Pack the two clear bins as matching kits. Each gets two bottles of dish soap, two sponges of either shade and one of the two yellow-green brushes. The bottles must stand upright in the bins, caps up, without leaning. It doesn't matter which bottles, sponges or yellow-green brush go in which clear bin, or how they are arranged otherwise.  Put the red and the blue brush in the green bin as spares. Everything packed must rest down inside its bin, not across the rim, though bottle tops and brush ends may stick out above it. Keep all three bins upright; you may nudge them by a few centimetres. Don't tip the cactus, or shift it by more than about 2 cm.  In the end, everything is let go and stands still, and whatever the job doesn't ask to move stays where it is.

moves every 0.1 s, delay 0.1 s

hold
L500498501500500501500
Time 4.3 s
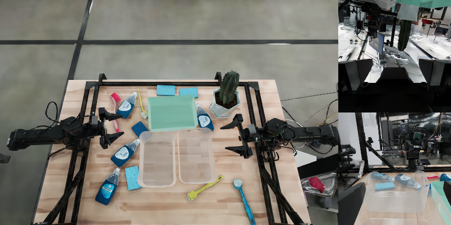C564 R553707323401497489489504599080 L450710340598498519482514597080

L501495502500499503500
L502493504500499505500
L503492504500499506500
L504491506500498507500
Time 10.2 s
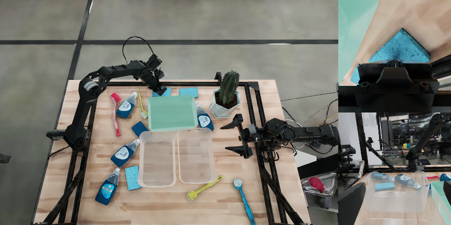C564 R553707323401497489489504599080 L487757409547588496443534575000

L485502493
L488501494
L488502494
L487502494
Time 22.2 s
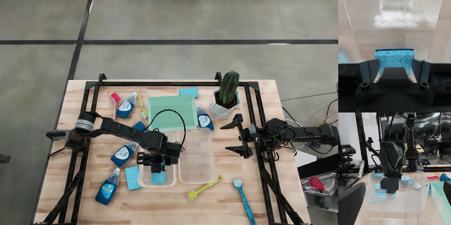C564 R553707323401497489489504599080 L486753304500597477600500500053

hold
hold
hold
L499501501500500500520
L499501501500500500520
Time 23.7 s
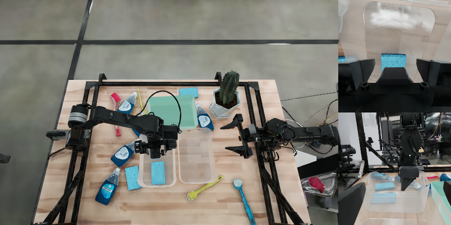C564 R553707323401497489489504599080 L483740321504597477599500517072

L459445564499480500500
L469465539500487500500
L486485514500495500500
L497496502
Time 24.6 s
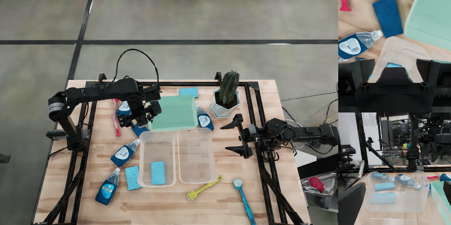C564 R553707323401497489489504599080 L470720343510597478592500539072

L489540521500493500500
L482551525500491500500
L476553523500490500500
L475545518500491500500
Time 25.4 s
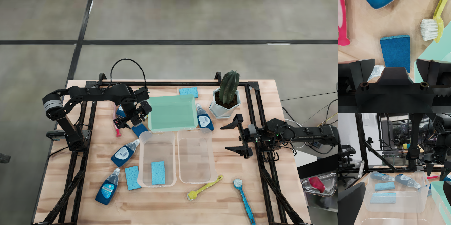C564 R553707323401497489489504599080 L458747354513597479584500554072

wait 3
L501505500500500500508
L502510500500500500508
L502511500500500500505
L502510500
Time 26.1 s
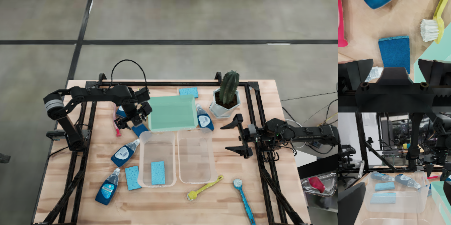C564 R553707323401497489489504599080 L459748354513597480584500554079

L502510500
L501509500
L501506500
L500505500
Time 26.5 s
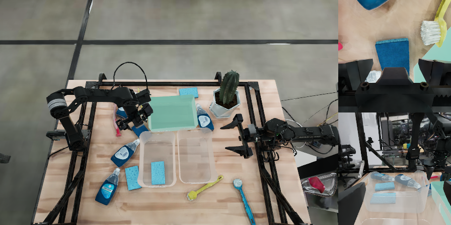C564 R553707323401497489489504599080 L460752354514597480584500554079

L499506500
L498507500
L499505500
L499504500
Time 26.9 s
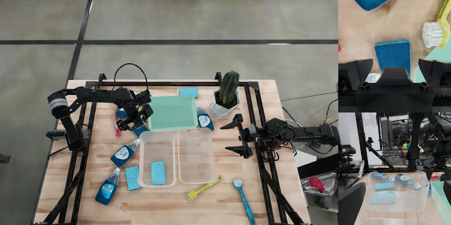C564 R553707323401497489489504599080 L460754354513597480584500554079

L499504500
L499505500
L499506500
L499506500
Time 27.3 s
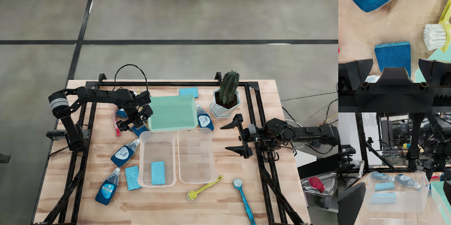C564 R553707323401497489489504599080 L459756354513597480584500554079

L498505500
L499505499
L498506499
L499506500
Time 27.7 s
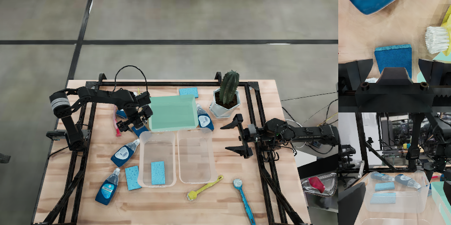C564 R553707323401497489489504599080 L459758354514597480584500554079

L499504500
L499503500500500500460
L499502499500500500460
L499502499500500501460
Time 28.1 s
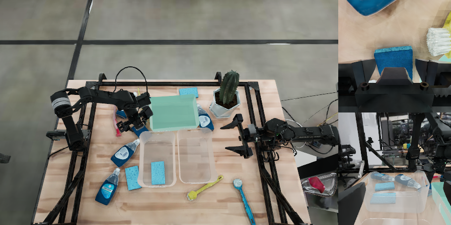C564 R553707323401497489489504599080 L459759354514597480584499554060

L499501500500500501460
L499501500500500500460
L500500500500500500460
hold
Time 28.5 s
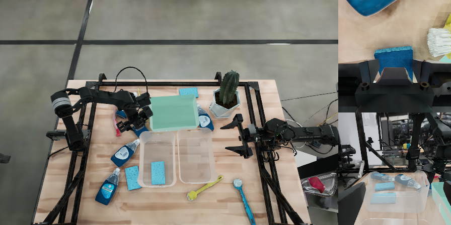C564 R553707323401497489489504599080 L459759354513597480584500554054

hold
hold
hold
L500494502
L500479505
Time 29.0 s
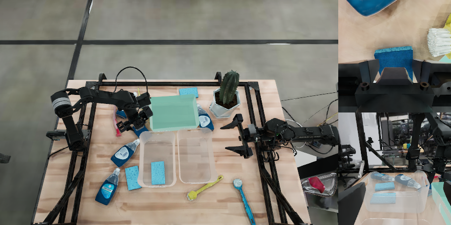C564 R553707323401497489489504599080 L459759354513597480584500554054

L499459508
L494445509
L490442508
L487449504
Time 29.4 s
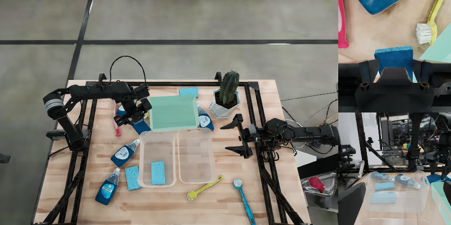C564 R553707323401497489489504599080 L458743357513597480584500554048

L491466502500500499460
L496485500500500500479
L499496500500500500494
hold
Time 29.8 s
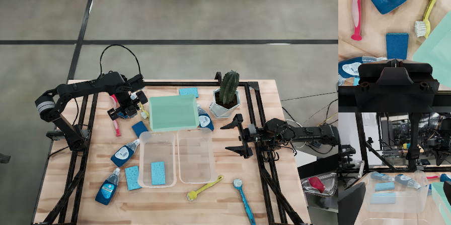C564 R553707323401497489489504599080 L455731358513597480584500554000

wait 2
L504510499
L511531495
L514547491
L511541491
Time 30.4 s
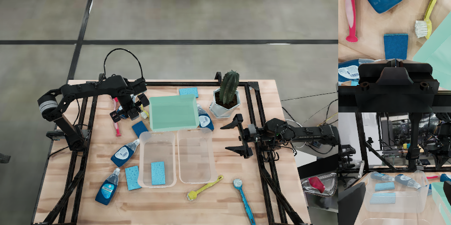C564 R553707323401497489489504599080 L457739357513597480584500554000

L505520496
L501504499
hold
hold
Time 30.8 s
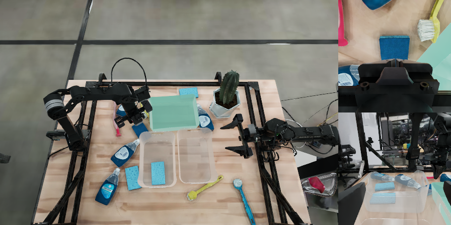C564 R553707323401497489489504599080 L459747355513597480584500554000

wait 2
L500500501500500500540
L500501500499500500540
L500502500500500500540
L501502500500500500540
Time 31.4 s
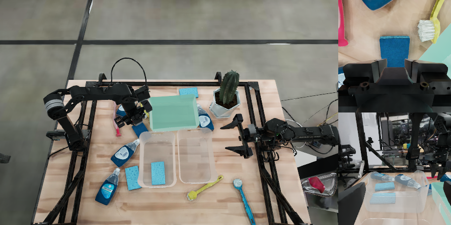C564 R553707323401497489489504599080 L459747355513597480584500554029

L500503499500500500537
L500504500500500500524
L500504500499500500508
L500504500
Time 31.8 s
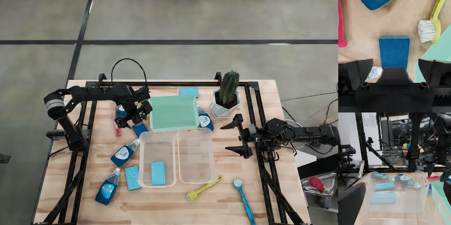C564 R553707323401497489489504599080 L459748355514597480584500554079

L500504499
L500505499
L503507499
L505509499
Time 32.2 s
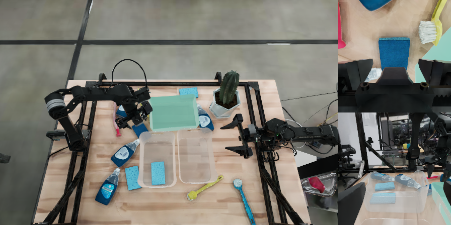C564 R553707323401497489489504599080 L459749355514597479584500554079

L506509499
L504508500
L503506500
L499505500
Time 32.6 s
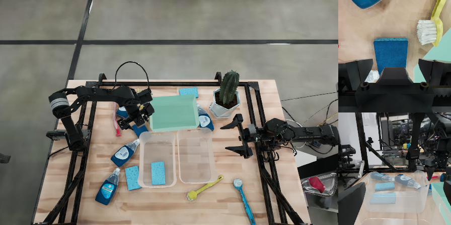C564 R553707323401497489489504599080 L461752355514597479584500554079

L497505499
L495505499
L496504500
L497504500
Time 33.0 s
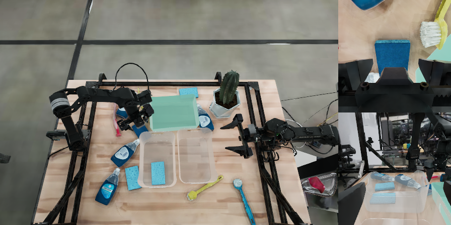C564 R553707323401497489489504599080 L460754355513597479584500554079

L498504500
L499505500
L500505500
L500505500
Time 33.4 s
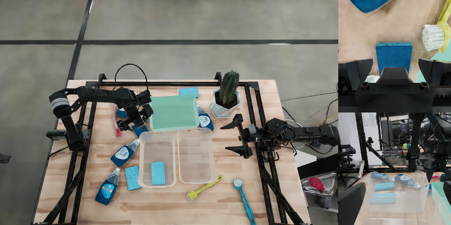C564 R553707323401497489489504599080 L460755355514597479584500554079

L499506499
L499505500
L499505500
L499504500
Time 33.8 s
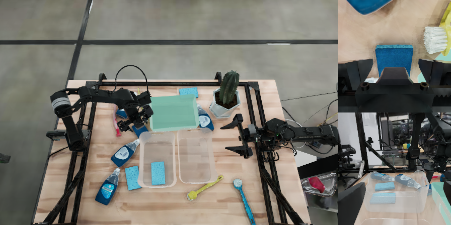C564 R553707323401497489489504599080 L460757355514597479584500554079

L499505499
L500504500500500500460
L500503500500500501460
L500502500500500501460
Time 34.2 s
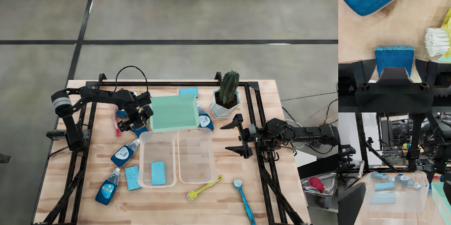C564 R553707323401497489489504599080 L460759355514597479584500554060

L500501500500500500460
L500500500500500500460
L499501500500500500460
hold
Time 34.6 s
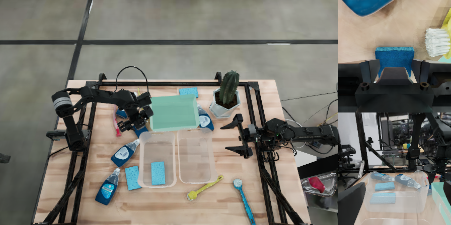C564 R553707323401497489489504599080 L460759355513597479584500554052

hold
hold
hold
L500496501
L501484503
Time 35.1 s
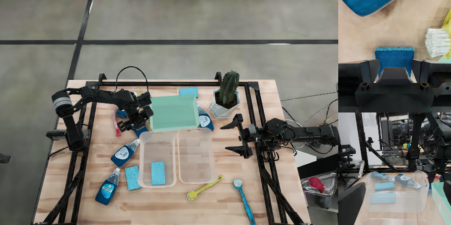C564 R553707323401497489489504599080 L460759355513597480584500554052

L500469507
L498457509
L494449509
L491447507
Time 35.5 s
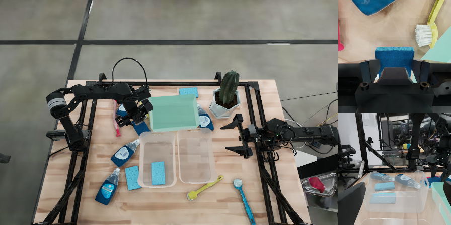C564 R553707323401497489489504599080 L459746358513597480584500554052

L488450504
L489459502
L492474501
L496489501
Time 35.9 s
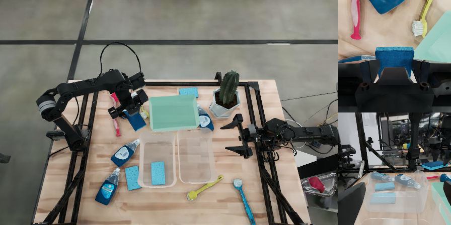C564 R553707323401497489489504599080 L455728359513597479584500554052

L499498501
hold
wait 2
L505500496500502500490
L517500486500507500490
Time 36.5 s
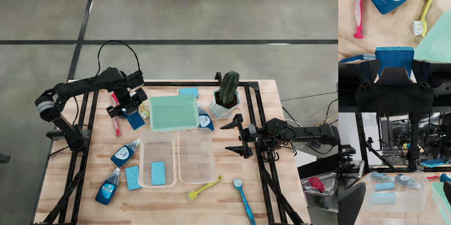C564 R553707323401497489489504599080 L455727359513597479584500554052

L531500470500513500490
L542501454500518500490
L546502440500521499490
L543505430500523500490
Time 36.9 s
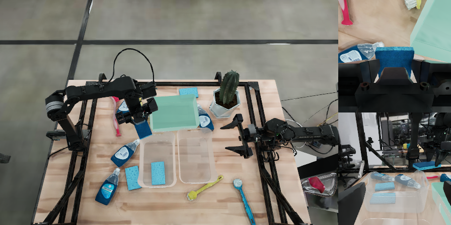C564 R553707323401497489489504599080 L468727346509597477593500536052

L536506424500523500490
L527507426500521500490
L517506439500516500490
L508504461500510500490
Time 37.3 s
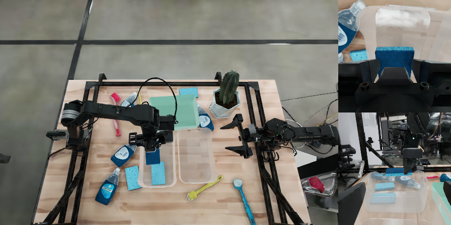C564 R553707323401497489489504599080 L480729320503597476600500509052

L503502485500504500490
L500501497
hold
hold
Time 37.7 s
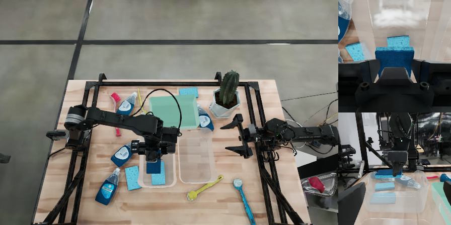C564 R553707323401497489489504599080 L483731311500597476600500500052

hold
L502507498
L507524493
L510544488
L510555485
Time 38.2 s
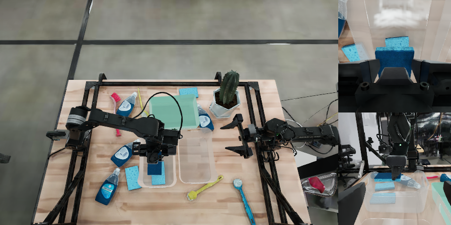C564 R553707323401497489489504599080 L483734310500597476600500500052

L506552487
L502535491
L500515496
L501503499
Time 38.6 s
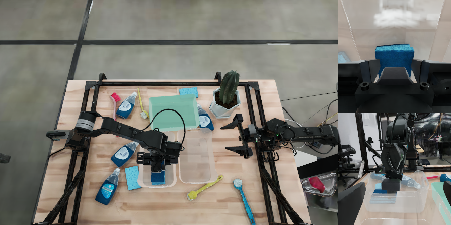C564 R553707323401497489489504599080 L486753304500597476600500500052

hold
hold
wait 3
L500500500499500500521
L500501500499500500521
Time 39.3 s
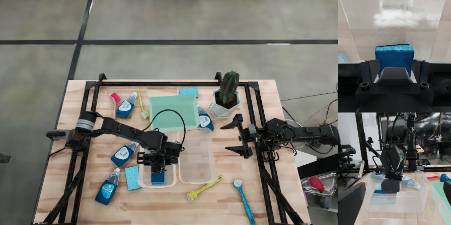C564 R553707323401497489489504599080 L486754304500597476600500500052

L499501500500500500518
hold
hold
hold
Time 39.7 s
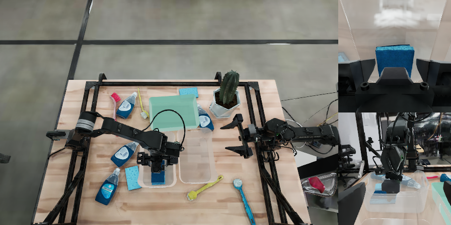C564 R553707323401497489489504599080 L486754304500597476600500500071

hold
L497488499
L489461498
L482439497
L481447498
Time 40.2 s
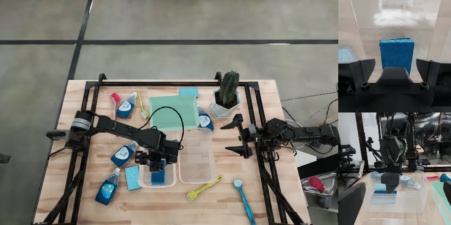C564 R553707323401497489489504599080 L484745304500597476600500500071

L490475498
L498495500
hold
hold
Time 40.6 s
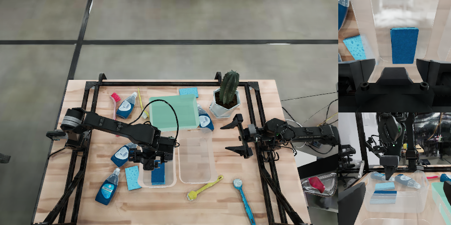C564 R553707323401497489489504599080 L480735303500597476600500500071

hold
L496500498
L486499493499503500500
L472498487499507501500
L459498483499510500500
L448499483500513500500
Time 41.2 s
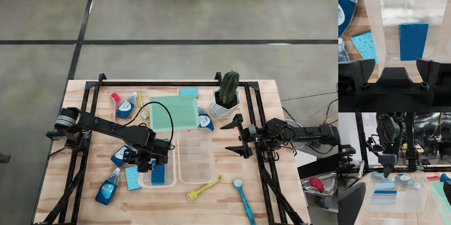C564 R553707323401497489489504599080 L472734300499597475600500495071

L441502485499514501500
L439505489499514501500
L439509492499514501500
L444511496499513500500
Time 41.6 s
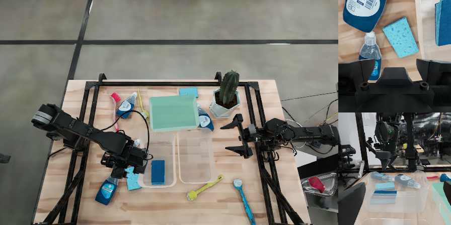C564 R553707323401497489489504599080 L449735294493596474597501476071

L452512499499511500500
L463510501499508500500
L478507502500505500500
L491503501
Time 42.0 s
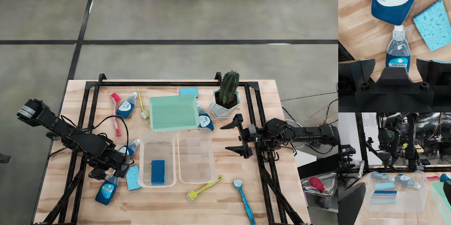C564 R553707323401497489489504599080 L433738294490596474593500464071

L498501500
hold
hold
hold
L502505501500500500485
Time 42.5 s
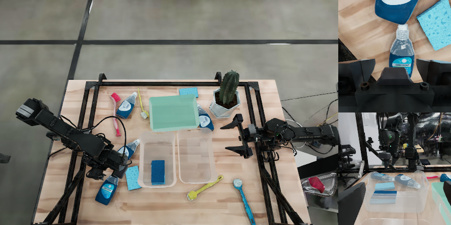C564 R553707323401497489489504599080 L431739294489596474593500462071

L504511500500500500485
L506514500500500500490
L506514500
L506514500
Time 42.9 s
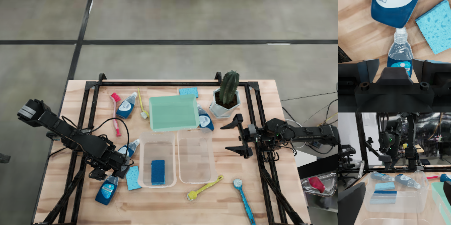C564 R553707323401497489489504599080 L432743294489596474593500462057

L504511500
L503511500
L503511500
L503511501
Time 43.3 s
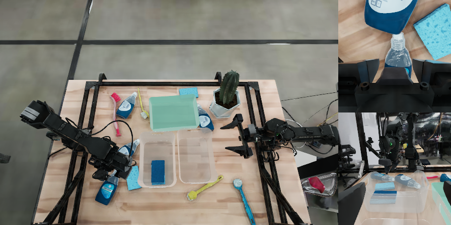C564 R553707323401497489489504599080 L434747294489596474593500462057

L504510501
L503509501
L502508500
L502507500
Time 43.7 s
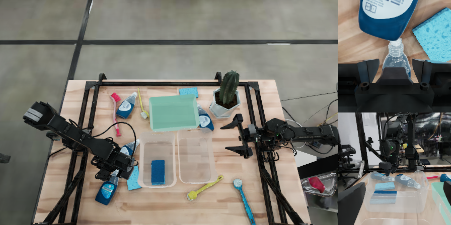C564 R553707323401497489489504599080 L435751294489596474593500462057

L502507500
L501504500
L500504500
L501504501
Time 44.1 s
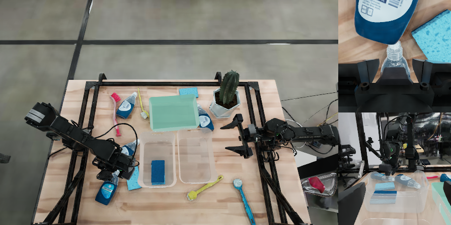C564 R553707323401497489489504599080 L436753294489596474593500462057

L501505501
L501505500
L501505500
L501505500
